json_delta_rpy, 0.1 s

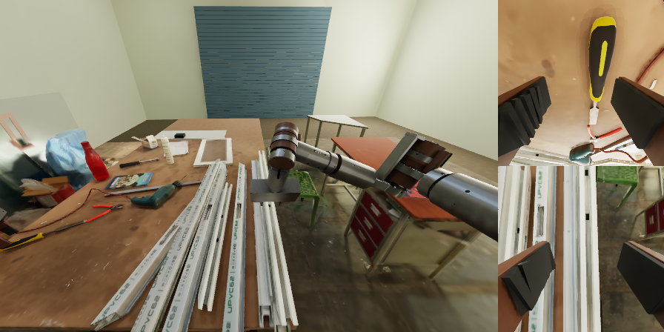R 611 -81 190, 51 -3 -86, -2 -100 2, 59. L 562 890 71, 11 -17 -98, 83 56 -1, 56. Base. Camera 145 0 607, 87 0 -50, -1 -100 0

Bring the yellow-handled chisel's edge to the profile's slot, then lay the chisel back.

{"right": {"grip": 0.79}, "left": {"position": {"x": 4.7, "y": -0.4, "z": -1.3}, "rotation": {"roll": 0.0, "pitch": -0.1, "yaw": 0.7}, "grip": 0.68}}
